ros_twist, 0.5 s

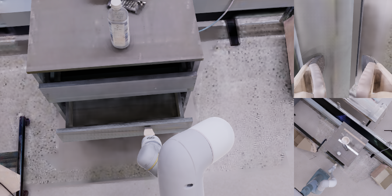R 538 -110 398, 61 -1 -79, -79 1 -61, 61. Camera 137 -60 1708, 41 -4 -91, -11 -99 0

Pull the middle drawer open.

twist: {linear: {x: 0.135, y: -0.002, z: -0.001}, angular: {x: 0.00, y: 0.00, z: 0.00}}
gripper: {position: 0.061}
